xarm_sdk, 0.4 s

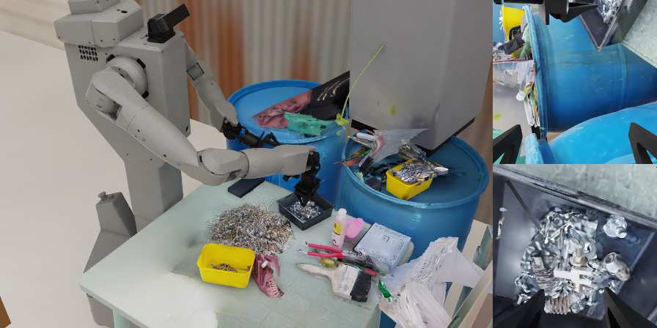R 622 119 59, 0 0 -100, 25 97 0, 50. L 444 252 163, 93 0 -37, -37 1 -93, 89. Camera 949 -1442 1317, -29 77 -56, 94 35 0
right.set_servo_cartesian([621.8, 119.5, 58.9, 179.9, 0.2, 165.3])
right.set_gripper_position(469)
left.set_servo_cartesian([444.1, 252.1, 162.7, -111.8, 0.3, -90.1])
left.set_gripper_position(839)

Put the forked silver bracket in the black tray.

right.set_servo_cartesian([616.0, 114.9, 96.1, 180.1, -0.1, 165.5])
right.set_gripper_position(504)
